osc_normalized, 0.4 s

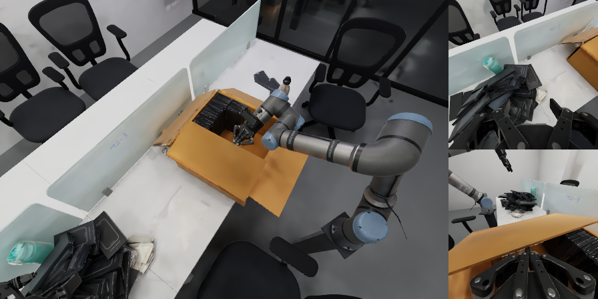R 584 -170 271, -12 85 -52, 99 13 0, 0. L 369 531 423, 48 -1 -88, -1 -100 0, 88. Camera 172 115 1107, 43 -25 -87, -50 -87 0

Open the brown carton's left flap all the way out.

[-0.033, 0.060, 0.127, 0.057, -0.001, 0.000, 0.99, 0.000, 0.000, 0.000, 0.000, 0.000, 0.000, -1.00]
